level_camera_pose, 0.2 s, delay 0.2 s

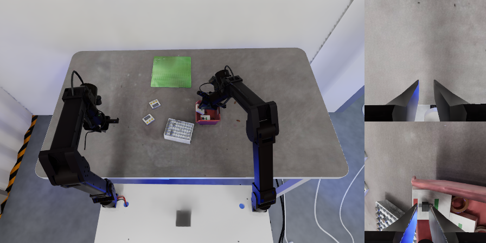R 74 909 591, -60 79 6, 79 61 -8, 14. L -349 819 419, 0 100 -1, 100 0 -2, 18. Camera 968, -2 87 49, 100 2 0
R518727398440579506579561492014 L413705355500600499600500498018

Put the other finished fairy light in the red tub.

R518728398439579505578561491000
